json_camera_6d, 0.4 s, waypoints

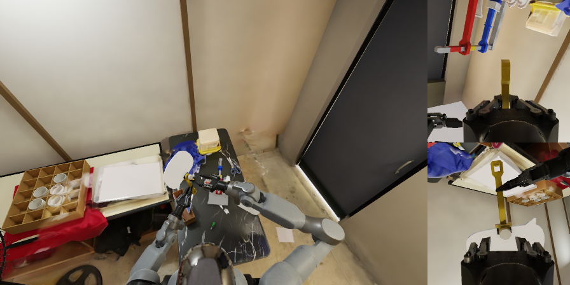R -80 197 1030, -85 -15 51, -49 58 -65, 47. L -135 263 1138, 40 -82 40, -83 -15 53, 14. Camera 1398, 1 -66 -75
{"right": {"position": [-0.080, 0.197, 1.030], "rotation": [0.199, 0.802, 0.563, -0.490, 0.579, -0.652], "gripper": 0.047}, "left": {"position": [-0.135, 0.263, 1.138], "rotation": [0.374, 0.548, 0.748, -0.835, -0.152, 0.529], "gripper": 0.014}}

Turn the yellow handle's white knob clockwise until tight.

{"right": {"position": [-0.080, 0.197, 1.029], "rotation": [0.198, 0.802, 0.563, -0.490, 0.579, -0.652], "gripper": 0.046}, "left": {"position": [-0.140, 0.261, 1.146], "rotation": [0.361, 0.551, 0.753, -0.851, -0.135, 0.507], "gripper": 0.000}}
